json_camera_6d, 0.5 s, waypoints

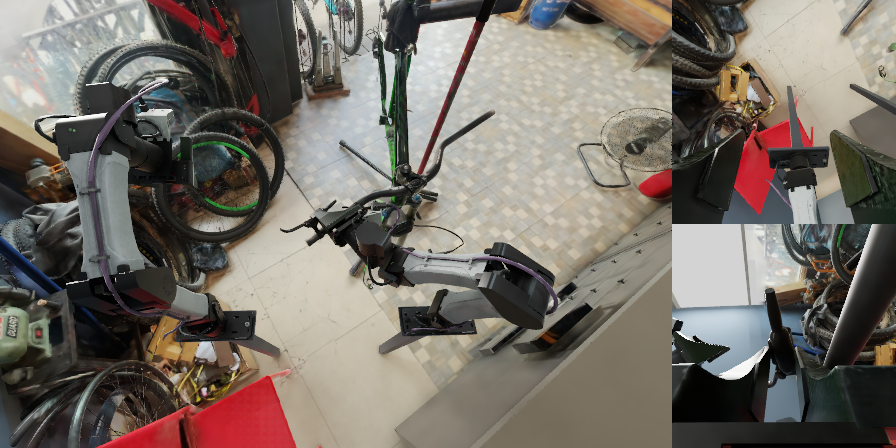R -36 -18 804, -55 -64 53, 19 52 83, 25. L -375 -98 700, 0 0 100, 100 1 0, 87. Camera 1908, 1 -46 -89
{"right": {"position": [-0.036, -0.018, 0.804], "rotation": [0.812, -0.560, 0.167, 0.188, 0.521, 0.833], "gripper": 0.025}, "left": {"position": [-0.375, -0.098, 0.700], "rotation": [0.007, -1.000, 0.000, 1.000, 0.007, 0.003], "gripper": 0.087}}

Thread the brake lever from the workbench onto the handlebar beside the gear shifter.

{"right": {"position": [-0.025, -0.036, 0.827], "rotation": [0.800, -0.581, 0.150, 0.431, 0.730, 0.531], "gripper": 0.000}, "left": {"position": [-0.375, -0.097, 0.700], "rotation": [0.007, -1.000, 0.000, 1.000, 0.007, 0.002], "gripper": 0.087}}
